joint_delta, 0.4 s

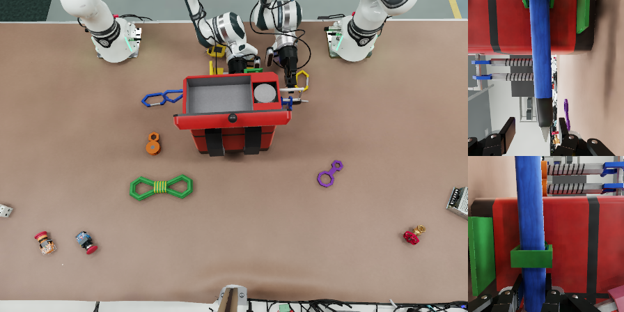R joints 104 49 -20 -111 -86 106 68, 303 32 97, 100 8 -3, 3 1 100, 29. L joints -81 35 -14 -148 85 82 -94, 241 237 98, 100 6 -2, -2 0 -100, 56. Camera 863 31 1039, -33 -2 -94, -1 100 -2

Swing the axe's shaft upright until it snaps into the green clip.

R496495504497501502495471 L514499514494529507494501
